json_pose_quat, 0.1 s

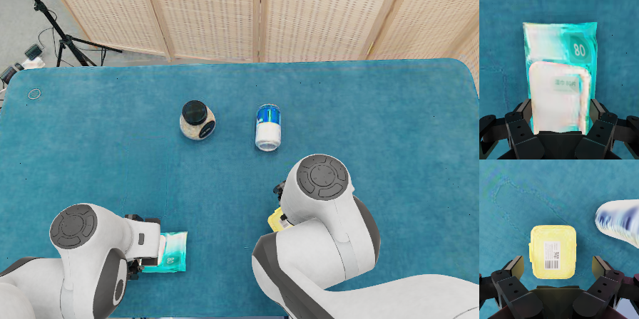R 409 -93 114, 2 -2 -100, -80 -60 -1, 85. L 323 263 53, -1 -1 -100, -100 -8 1, 69. Camera 256 1 884, 35 5 -94, 7 -100 -3
{"right": {"position": [0.409, -0.093, 0.114], "rotation": [0.003, 0.895, -0.445, 0.012], "gripper": 0.085}, "left": {"position": [0.323, 0.263, 0.053], "rotation": [0.005, 0.734, -0.679, -0.001], "gripper": 0.069}}

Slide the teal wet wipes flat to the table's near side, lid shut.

{"right": {"position": [0.413, -0.092, 0.113], "rotation": [0.001, 0.894, -0.447, 0.003]}, "left": {"position": [0.323, 0.258, 0.054], "rotation": [0.001, 0.732, -0.681, 0.003], "gripper": 0.050}}
